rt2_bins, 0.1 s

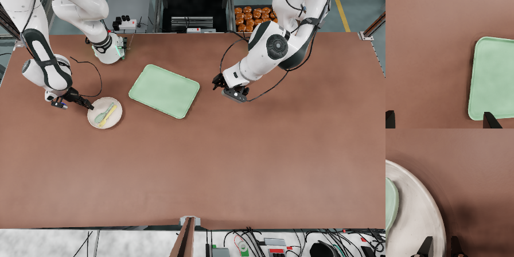R 379 -585 29, 10 31 -95, -31 -89 -33, 22. L 427 152 274, -12 -30 -95, -32 -89 33, 89. Camera 865 31 1042, -33 -2 -94, 0 100 -2

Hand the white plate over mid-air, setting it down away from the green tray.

0 127 128 128 126 128 127 193 128 128 128 128 128 128 1
